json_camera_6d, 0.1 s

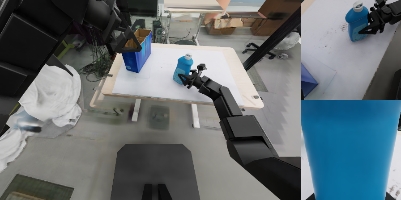R 190 -160 574, -70 -57 42, 71 -61 36, 44. L -58 -202 310, 63 3 78, 41 83 -37, 100. Base. Camera 485, -1 -50 -87
{"right": {"position": [0.190, -0.160, 0.574], "rotation": [-0.052, -0.552, -0.832, 0.710, -0.606, 0.358], "gripper": 0.044}, "left": {"position": [-0.058, -0.202, 0.310], "rotation": [0.660, -0.551, -0.510, 0.413, 0.834, -0.367], "gripper": 0.100}, "base": [0.000, 0.000, 0.000]}

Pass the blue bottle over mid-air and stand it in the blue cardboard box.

{"right": {"position": [0.174, -0.160, 0.561], "rotation": [-0.057, -0.565, -0.823, 0.655, -0.644, 0.396], "gripper": 0.000}, "left": {"position": [-0.053, -0.211, 0.311], "rotation": [0.689, -0.529, -0.495, 0.385, 0.846, -0.368], "gripper": 0.099}, "base": [0.000, 0.000, 0.001]}
